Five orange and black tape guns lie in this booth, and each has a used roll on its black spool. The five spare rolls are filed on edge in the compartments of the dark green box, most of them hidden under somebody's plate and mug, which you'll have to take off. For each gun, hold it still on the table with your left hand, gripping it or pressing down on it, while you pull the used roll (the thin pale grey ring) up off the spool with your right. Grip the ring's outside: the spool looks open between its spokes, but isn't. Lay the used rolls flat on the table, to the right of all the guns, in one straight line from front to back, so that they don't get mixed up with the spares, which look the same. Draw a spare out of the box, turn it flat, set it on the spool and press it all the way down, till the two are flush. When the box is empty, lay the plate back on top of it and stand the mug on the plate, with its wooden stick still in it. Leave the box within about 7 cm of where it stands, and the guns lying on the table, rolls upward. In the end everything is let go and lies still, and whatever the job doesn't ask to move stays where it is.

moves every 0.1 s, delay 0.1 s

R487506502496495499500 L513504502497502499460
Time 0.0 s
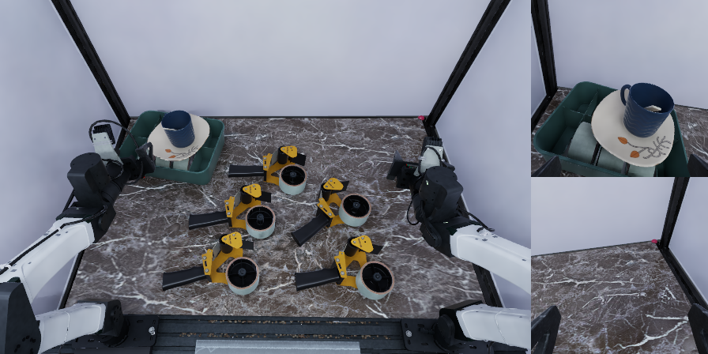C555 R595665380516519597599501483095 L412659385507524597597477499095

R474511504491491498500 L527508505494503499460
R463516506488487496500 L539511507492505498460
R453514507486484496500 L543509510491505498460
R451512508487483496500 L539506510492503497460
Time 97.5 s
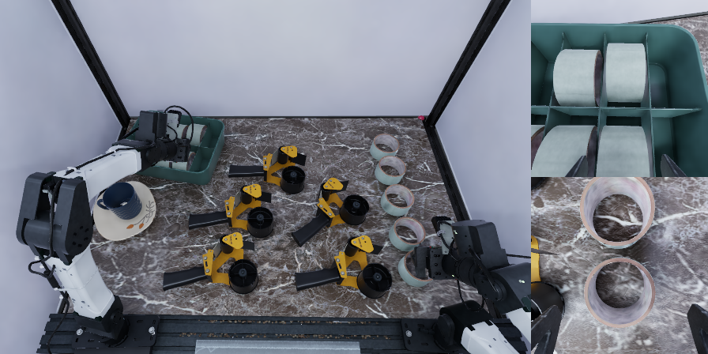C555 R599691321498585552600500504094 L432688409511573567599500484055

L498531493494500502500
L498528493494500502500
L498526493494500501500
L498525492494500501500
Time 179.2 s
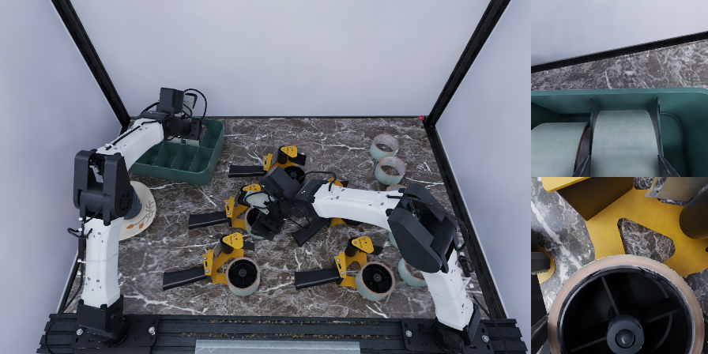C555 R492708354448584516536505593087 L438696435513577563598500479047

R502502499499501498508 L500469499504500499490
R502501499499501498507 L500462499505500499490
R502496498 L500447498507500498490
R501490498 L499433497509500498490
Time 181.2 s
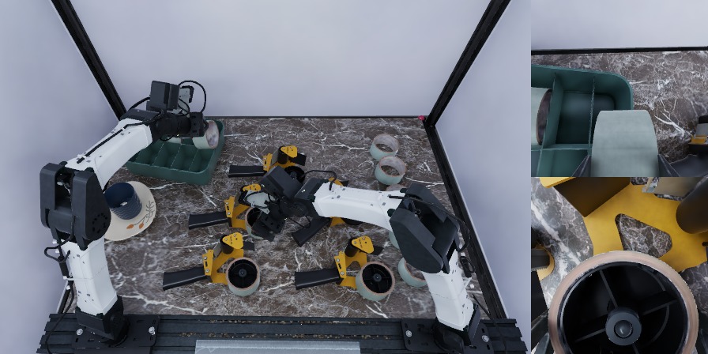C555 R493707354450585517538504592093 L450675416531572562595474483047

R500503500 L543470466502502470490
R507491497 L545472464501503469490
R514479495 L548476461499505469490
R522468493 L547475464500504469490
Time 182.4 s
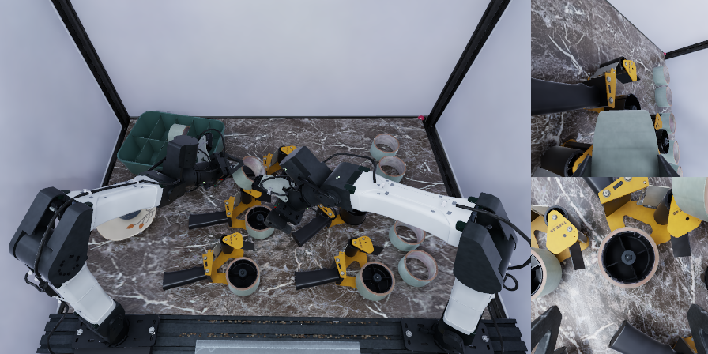C555 R504679347446582520539503592093 L480681382571548551558419496047

R540478496497515492500 L539465467502502468490
R539477497497516492500 L538463467502502468490
R538473499498516493500 L536464469502501469490
R530472505499516494500 L533467472502500471490
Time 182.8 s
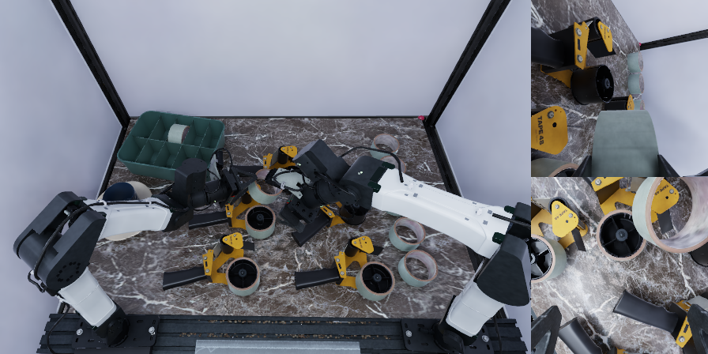C555 R512670345451584524548503588093 L491681370581533548538407500047

R523475510500516495500 L529473476502499475490
R516482513499514495500 L523476481501499479490
R514495511498512494500 L514476489502498483490
R508507513497509494500 L510475492503498485490
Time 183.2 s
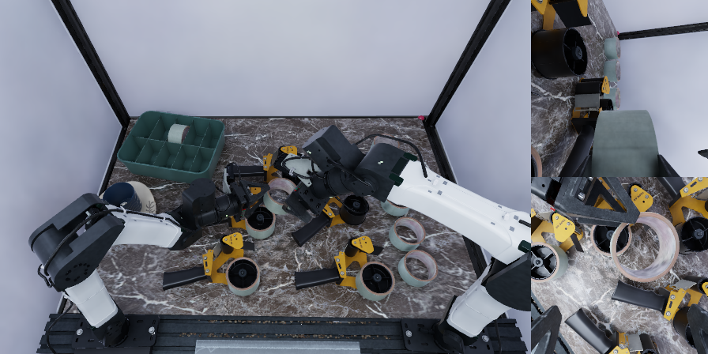C555 R516658346453583531556502583093 L500680361587520546521402503047

R503517514497507493500 L509478493503499487490
R499521516497506493500 L510482490502500489490
R498521516497505493500 L510485489502500490490
R499519516498505494500 L509485490502500491490
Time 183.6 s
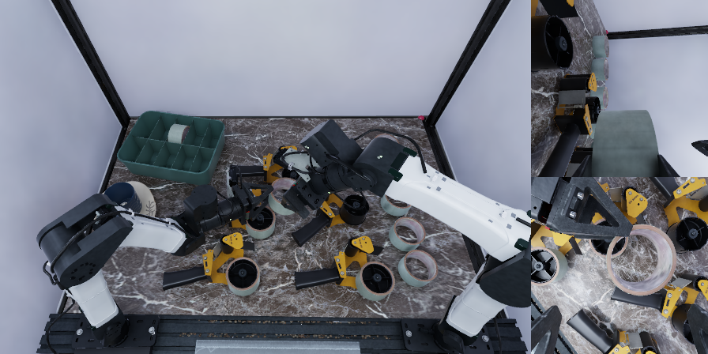C555 R515657347455584531558502581093 L502678359588513547512401503047

R499516515498505495500 L508486492502500491490
R499516515498505495500 L507486492502500491490
R498517516498505495500 L507486492502500491490
R501517514498505495500 L505486493502500493490
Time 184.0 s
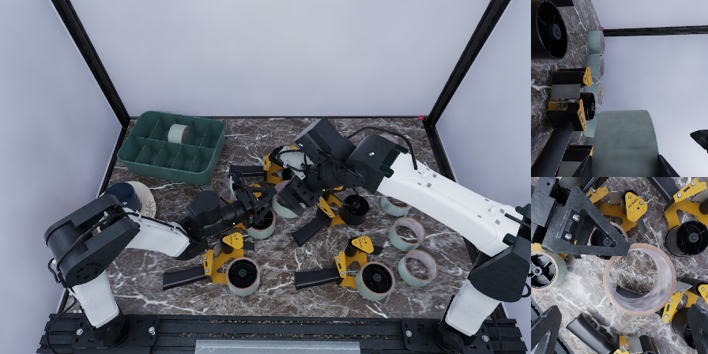C555 R513657349455584531559502581093 L505678357588509547508400504047

R504517512498505495500 L504485495503500494490
R505516510498505495500 L502485497503500495490
R505515510498504495500 L501486498503500495490
R505515510499504495500 L501487497503500496490
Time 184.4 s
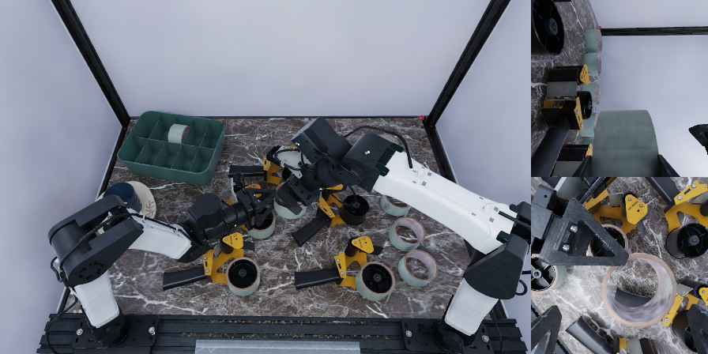C555 R512658350455584531559502581093 L505678356588507547506400505047

R506515510499504495500 L501488497503501496490
R505515508499504496500 L501489497503501497490
R504511505499503497500 L501491498502501497490
R503506503 L501493498
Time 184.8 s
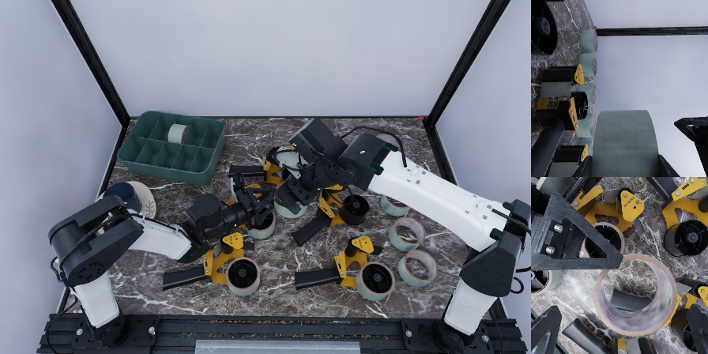C555 R512660351458585531561500580093 L505676356588505547504400503047

R502504500 L501495498
R501504499 L500497499
R501503499
R501503499
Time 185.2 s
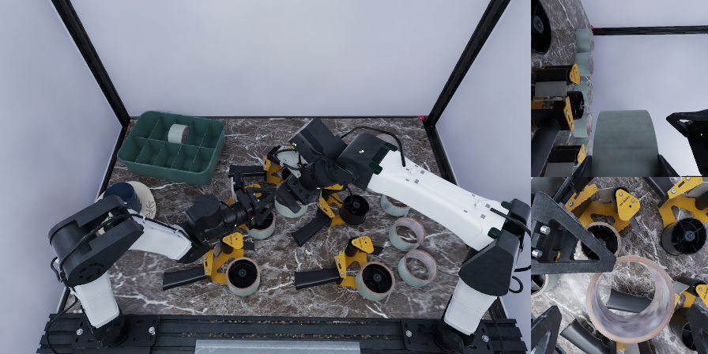C555 R513661352459586532562500579093 L506675356588503547502400502047

R501503499
R501503499
R500502499
hold
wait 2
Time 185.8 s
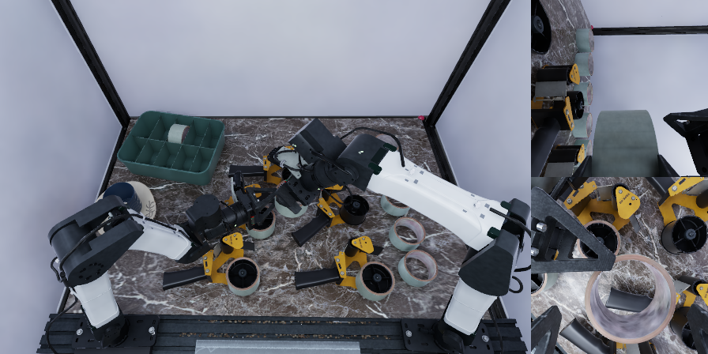C555 R513662352460586532562500579093 L506675356588503547502400502047

hold
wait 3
R502504504499501501500
R504508508498502501500
R503508508 L500502500
